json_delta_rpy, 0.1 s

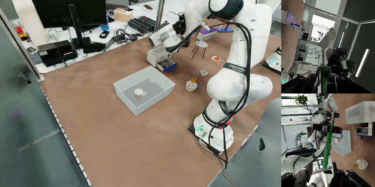R 479 57 394, 1 95 -32, -11 -32 -94, 45. L 559 145 332, -3 -98 20, 27 18 94, 16. Camera -57 1133 788, 48 -45 -76, -62 -78 7

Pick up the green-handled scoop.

{"left": {"position": {"x": -0.1, "y": -4.5, "z": 3.0}, "rotation": {"roll": -1.6, "pitch": -1.2, "yaw": 0.6}, "grip": 0.00}}
